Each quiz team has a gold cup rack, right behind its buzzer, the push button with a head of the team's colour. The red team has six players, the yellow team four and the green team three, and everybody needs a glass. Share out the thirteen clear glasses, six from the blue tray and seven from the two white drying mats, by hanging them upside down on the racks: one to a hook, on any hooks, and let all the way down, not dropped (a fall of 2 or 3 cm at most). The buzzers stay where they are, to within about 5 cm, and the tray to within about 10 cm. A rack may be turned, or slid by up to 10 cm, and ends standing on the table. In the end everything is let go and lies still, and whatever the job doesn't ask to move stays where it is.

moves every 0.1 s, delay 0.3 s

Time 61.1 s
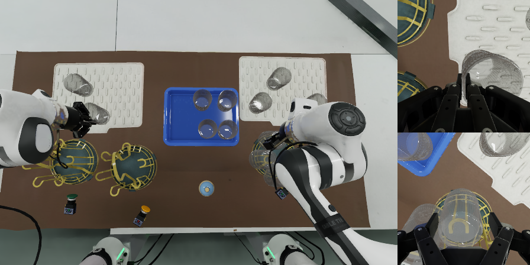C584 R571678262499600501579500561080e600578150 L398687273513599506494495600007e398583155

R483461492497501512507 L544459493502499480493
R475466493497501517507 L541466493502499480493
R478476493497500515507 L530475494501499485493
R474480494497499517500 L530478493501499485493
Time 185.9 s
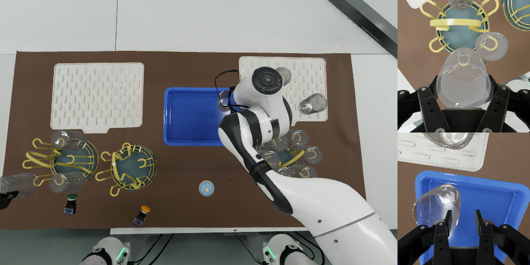C584 R532692289497600506515506401040e580594179 L360651215501600500590499456068e403582104

R499508510 L498532497
R499506510 L498534497
R499506510 L498536496
R499506509 L498538496
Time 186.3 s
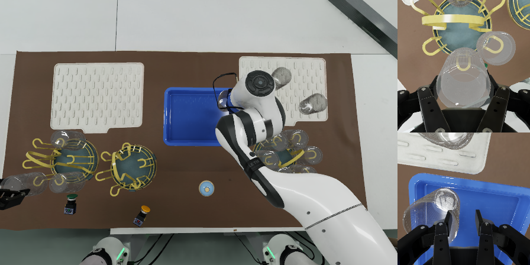C584 R532698289499600505515506401040e579596180 L360661215501600500590499455068e403582104

R498506509 L498539496
R498506508502500499460 L498536495
R498505507501500499460 L498532495
R498502505501500499461 L498524496
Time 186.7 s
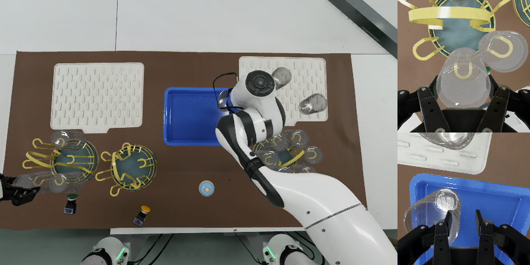C584 R532698289499600506514506401040e579596180 L360670215501600500590499455068e403581105

R498500504500500500476 L498518496
R499498502500500500491 L498511497501500500514
R502499501499500500492 L497506497501500500512
R502499500499500500492 L497503497501500500512
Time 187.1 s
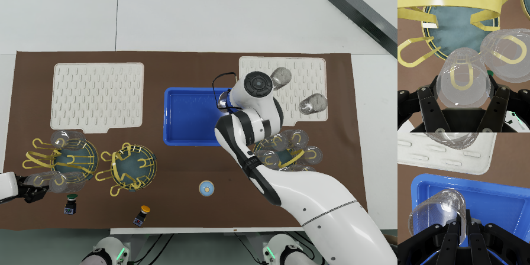C584 R532700291499600507515507401009e578597181 L360680214501600500590499456068e402581107

R501499500499500500492 L497502497500499499508
L498502496
L498502496
L499502496
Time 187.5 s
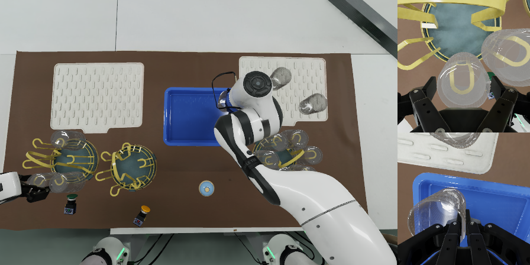C584 R532699292499600508515508401008e578597181 L360682214501600500590500455081e402581108

L500502497
L501502497
L502501498
L502501498
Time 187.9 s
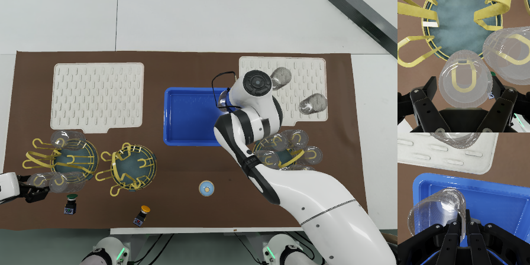C584 R532699292499600507515507401008e578597182 L359682214501600501590499456080e401581108

R501497499
R501496499
R500491500 L501497500
R500486500 L501494500
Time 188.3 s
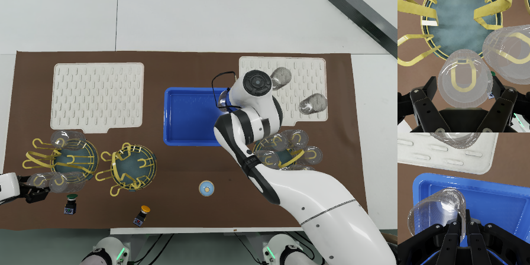C584 R532699292499600507515507401008e578597182 L359682213501600500590499457080e401581107

R496476497500500503492 L501487500
R492468495501500506492 L501480500
R484457487501500513492 L501468500
R476449478500500519492 L501459500
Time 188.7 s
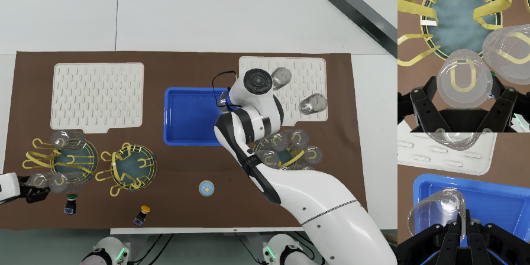C584 R532698292500600506514506401008e578597181 L359682213502600500590499457080e401581107

R469444469499499524492 L501452500
R466443461499498526492 L501449501
R465447456500498526492 L507450503500500498500
R464452454500498526492 L512452505499499495500
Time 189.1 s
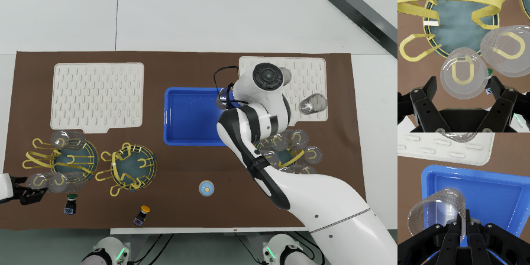C584 R528688291490599507512508401008e580595179 L359676213502600500590498457080e402581106

R464458456501499526492 L526456511496496488508
R464464460502499526492 L539459517495494481508
R468471466502500524492 L548466523494493478507
R472477470502501522492 L549474528493492477500
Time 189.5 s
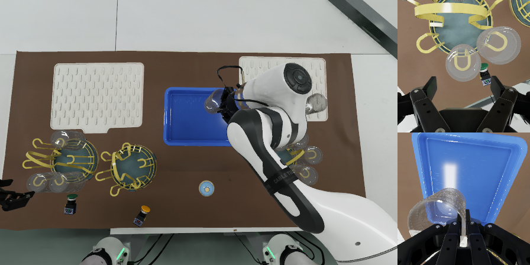C584 R517673282466594504511508401008e585588172 L360663213503600499590497456080e402582103

R477481475503501519492 L545481529493493479500
R478482478503501518492 L546485529492493479500
R478481479503502518492 L547486529492493479500
R479481481503502518492 L546486528493493480500
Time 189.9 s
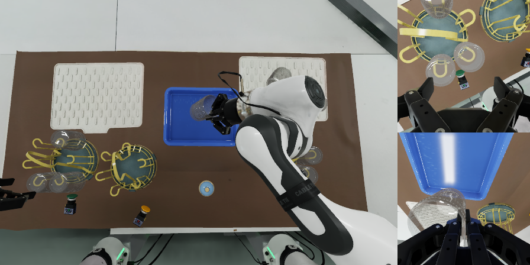C584 R507665275447585501510508401008e588585166 L370654215519598497590482461087e400581106

R479480482503502518492 L547485528493493480500
R479479483503502518492 L548485527494493479500
R481480485503502517492 L546484526494494480500
R480480486503503517492 L547484526494494480500
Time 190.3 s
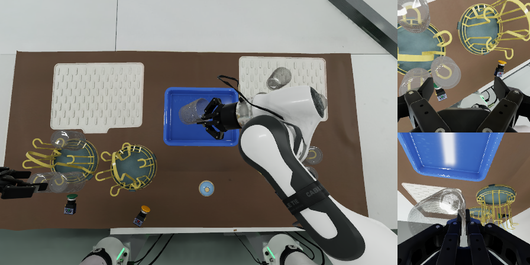C584 R498661270431573500509509401008e589584163 L384651222539592492587461469087e397579115

R480480487502503517492 L548483527493494480500
R481481487502503516492 L546484526493494480500
R481482488502503516492 L547484527493494480500
R480481489502503517492 L548484528493493479500
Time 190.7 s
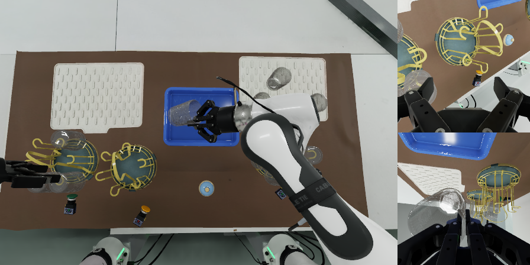C584 R490655267420560500507510401008e589583163 L397649227555583491580445476087e396578121

R481483490501502517492 L545483527494493480500
R480483492501502517492 L546483527494494480500
R479484494501501517492 L547482527494494479500
R479485496501502517492 L545483526494494480500
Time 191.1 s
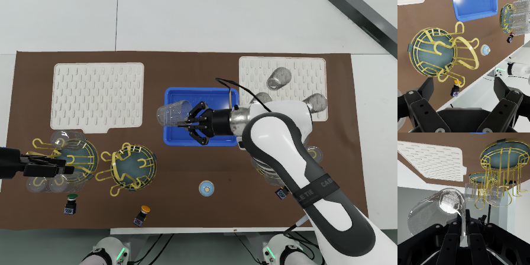C584 R483650266411546501504511401008e588583163 L410646233569572491570431484087e395578126

R478487497500502517492 L546484526493494480500
R477486499500502518492 L547484526493494479500
R479487500500501517492 L545485525493494480500
R481487502500501517492 L546485525493494480500
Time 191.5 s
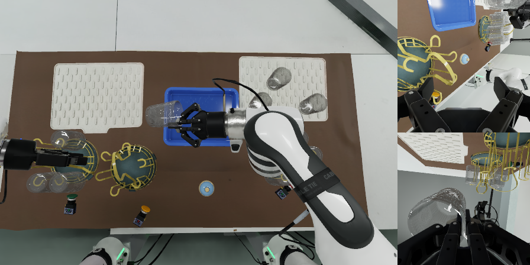C584 R476645264405531501502511401008e588584163 L422643238581558492558419491087e395578131

R482487505500502516492 L548486525493493479500
R483487506501502515492 L546487523493493480500
R486489505501502513492 L547488524493492479500
R489491505501502511492 L547488526493492479500
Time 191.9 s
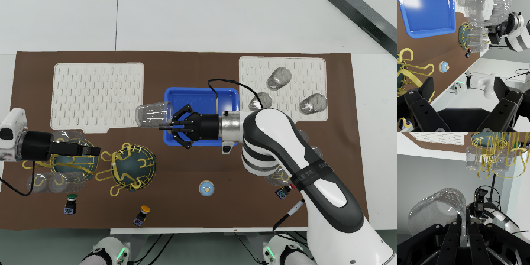C584 R470641262401515500501510400008e586585166 L435639244590542494542409499087e395579136

R492493504500502509492 L541489525494492481500
R495495504500502506492 L539491526494491481500
R497496503500502504492 L538490528493491480500
R498496503501503503492 L531493530494491482500
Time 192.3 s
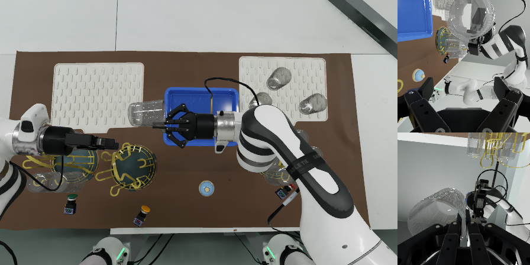C584 R466639263400504500500510400008e585587169 L447636249597524496524403506087e396579141

R498496502501503503492 L525496530495493485500
R499496502501503503492 L514500533497494490500
R499499501500502502492 L506501536499495493500
R500501501 L503498532500496496500
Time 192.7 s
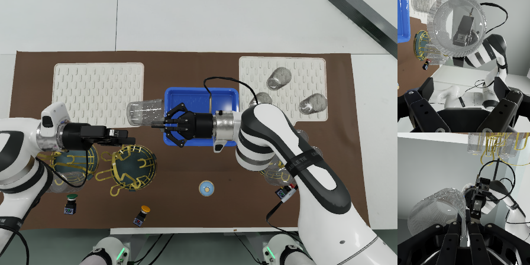C584 R465638263400502500500509400008e584588170 L457634254600507501507401512087e397580146

R501502501 L502497534501497496500
R501502500 L501497534501497497500
R501502499 L501497534501497496500
R500502499 L501497531501497496500
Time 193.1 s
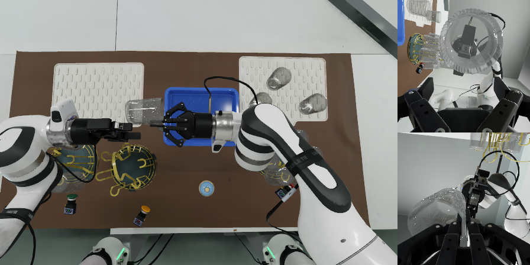C584 R465637264400499501499510400008e584588170 L459636259600503503502401515087e397581150

R500502499 L501497529501497496500
R501501499 L500496527500498496500
L500495526500498496500
L500495525500498496500
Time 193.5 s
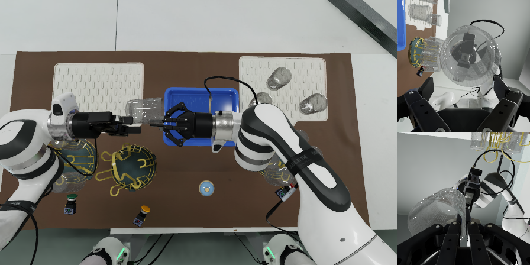C584 R465638264400499502498510400008e584588170 L459637264600503503503401515087e398583154

L500495524500498496500
L499495524500498496500
L499494521500498495500
L499493519500498495500
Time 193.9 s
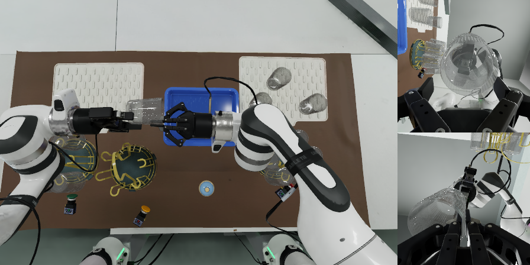C584 R465638264400500502498509400008e584588170 L459637266600504503503401514087e398584157

L500493517500498495500
L500492515500498495500
L500492515500498495500
L500492514500498495500
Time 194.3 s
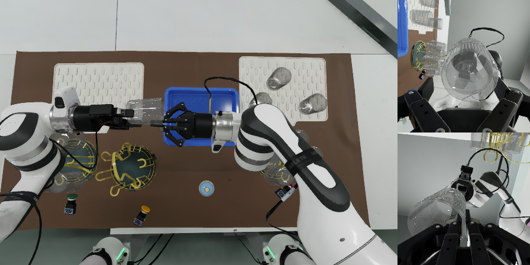C584 R465638264400500502498509400008e584588170 L459638268600504503503401514087e398584159

L500494512500499496500
L501497508
L501498504
L501499501
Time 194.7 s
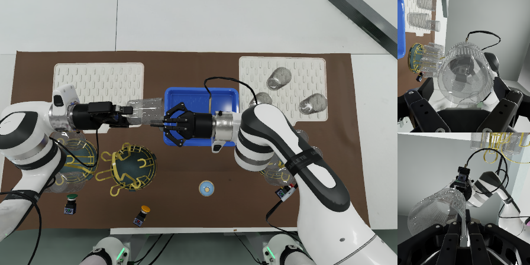C584 R465638264400500502498509400008e584588170 L459637270600502505501401514087e398585160

hold
L500498498
L500498498
L500499498
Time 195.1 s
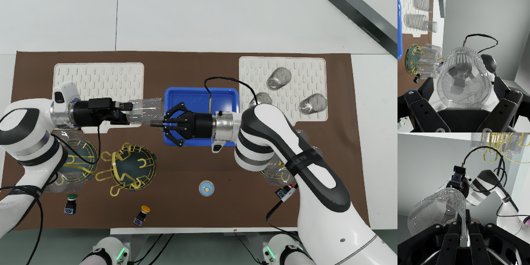C584 R465638264400500502498510400008e584588170 L459636272600500505499401514087e398586162

L500499498
L500499498
L500499498
L500499498
L500499498
L500499498
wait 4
L500502499
